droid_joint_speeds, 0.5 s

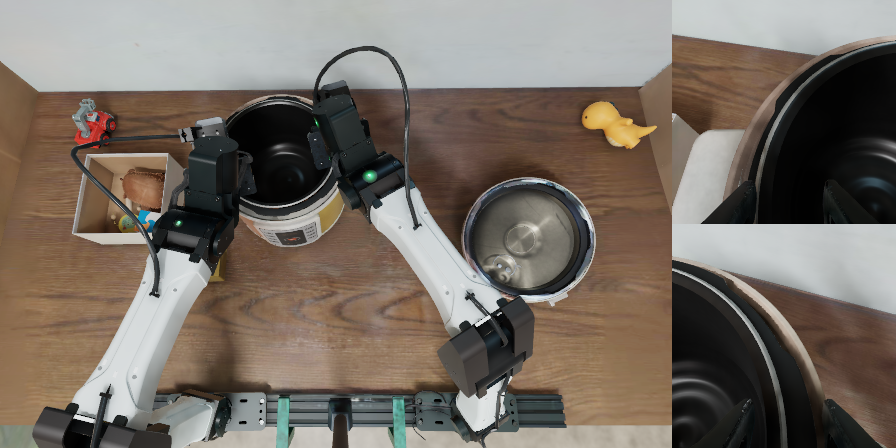R joints 31 119 109 -30 10 9, 522 14 232, 74 21 -64, 28 -96 0, 34. L joints -14 92 76 -26 -21 -16, 454 208 241, 76 20 -62, 23 -97 -2, 33. Camera 156 0 858, 27 1 -96, 0 -100 -1

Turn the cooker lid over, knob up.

[-0.09, -0.39, -0.34, -0.14, -0.13, 0.15, 0.63, 0.06, -0.10, 0.07, -0.19, 0.25, 0.05, 0.63]
